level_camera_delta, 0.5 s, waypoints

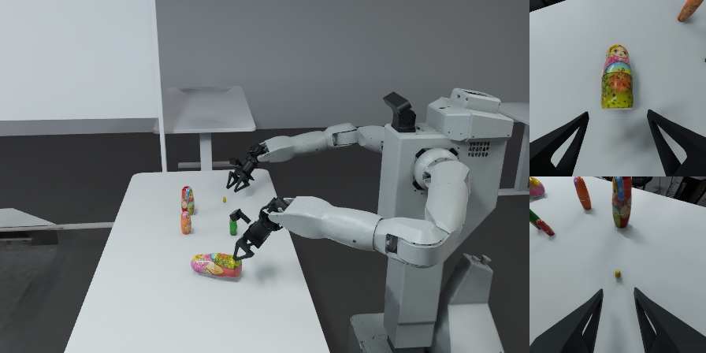R -146 856 2193, -56 61 -57, -71 1 71, 48. L -75 805 1504, -58 79 21, 35 0 94, 89. Base. Camera 911, 0 34 94, 100 0 0

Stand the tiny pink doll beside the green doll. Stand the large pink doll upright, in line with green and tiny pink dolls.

R500500500499499501502 L495506502500500500501 B500500501
